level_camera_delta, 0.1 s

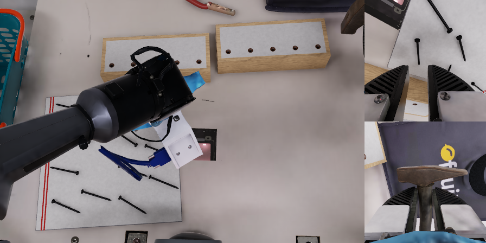R 261 562 389, -1 20 98, 11 -97 20, 20. L -98 653 286, -18 94 30, -87 -1 -50, 22. Camera 708, -7 93 37, 100 7 0

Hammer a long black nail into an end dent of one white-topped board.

R500500500500500500480 L501513500500500499499
